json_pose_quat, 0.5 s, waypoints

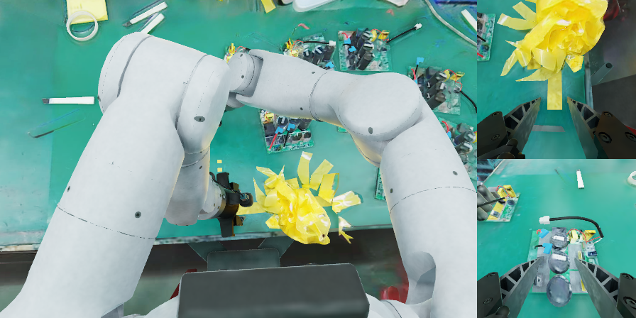R 439 123 43, 0 62 -79, 100 0 0, 53. L 207 9 21, 2 -42 -91, -100 -5 0, 44. Camera 95 19 898, 26 -1 -97, -5 -100 0
{"right": {"position": [0.439, 0.123, 0.043], "rotation": [0.230, -0.669, -0.668, -0.232], "gripper": 0.053}, "left": {"position": [0.207, 0.009, 0.021], "rotation": [0.148, 0.707, -0.674, 0.155], "gripper": 0.044}}

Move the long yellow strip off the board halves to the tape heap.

{"right": {"position": [0.439, 0.115, 0.060], "rotation": [0.227, -0.669, -0.669, -0.229], "gripper": 0.058}, "left": {"position": [0.208, 0.014, 0.039], "rotation": [0.147, 0.709, -0.672, 0.155], "gripper": 0.045}}
